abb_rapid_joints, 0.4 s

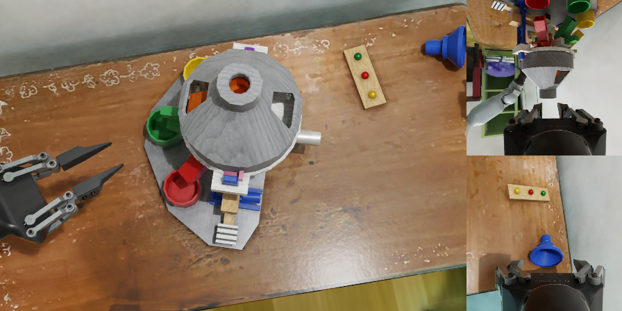R joints 24 42 -98 52 35 24 -35, 665 -363 62, 41 41 -82, 88 5 47, 87. L joints 28 -4 35 -113 109 17 -29, 445 145 265, 50 -85 -14, 86 51 0, 27. Camera 308 -7 864, 23 2 -97, 0 -100 -2
T_ROB_R: MoveAbsJ [24.2,42.1,-97.6,52.1,35.0,24.5,-35.1], vmax, fine, tool0;
T_ROB_R: g_MoveTo 86.9;
T_ROB_L: MoveAbsJ [27.5,-3.6,35.3,-113.0,109.2,17.1,-29.0], vmax, fine, tool0;
T_ROB_L: g_MoveTo 27.1;

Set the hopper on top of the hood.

T_ROB_R: MoveAbsJ [21.1,45.0,-97.3,48.6,35.7,25.1,-33.7], vmax, fine, tool0;
T_ROB_R: g_MoveTo 88.2;
T_ROB_L: g_MoveTo 28.1;
